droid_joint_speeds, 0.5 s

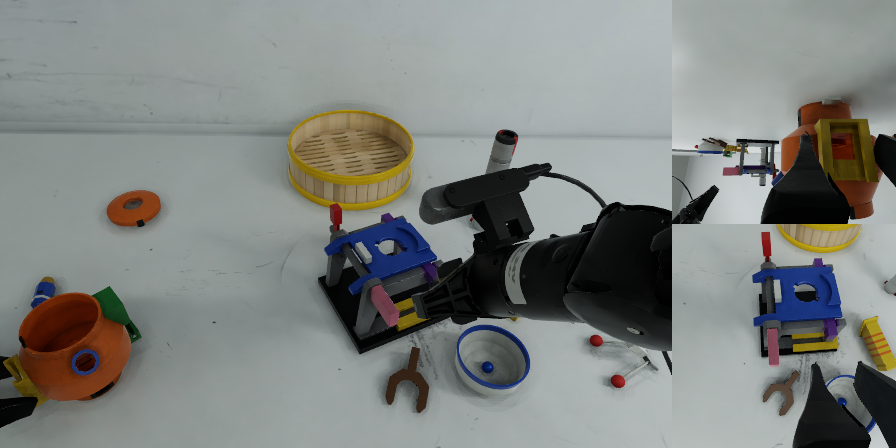R joints 37 84 -51 -30 25 40, 330 -106 149, 61 21 -77, 35 -93 3, 32. L joints 49 100 -36 -63 61 -35, 265 344 55, 51 -58 -64, 75 67 0, 53. Camera 14 19 515, 74 -1 -67, 0 -100 1

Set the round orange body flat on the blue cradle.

[0.00, 0.00, 0.00, 0.00, 0.00, 0.00, 0.67, 0.00, 0.00, 0.00, 0.00, 0.00, 0.00, 0.46]
